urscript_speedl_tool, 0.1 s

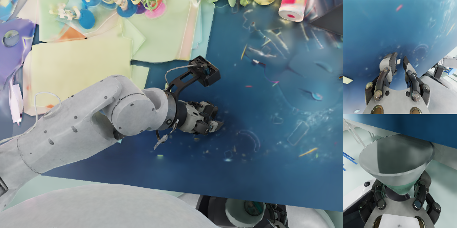R -147 975 -64, -65 21 73, 76 8 65, 80. L -193 845 119, 46 89 -3, 69 -38 -62, 15. Camera 861, -32 93 16, 94 33 0

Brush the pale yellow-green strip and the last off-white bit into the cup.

speedl(in_tool([0.000, 0.000, 0.000, 0.00, 0.00, 0.00]), a=5) # right
rq_move(90) # right
speedl(in_tool([-0.029, 0.131, 0.048, -0.22, -0.24, 0.58]), a=5) # left
rq_move(223) # left
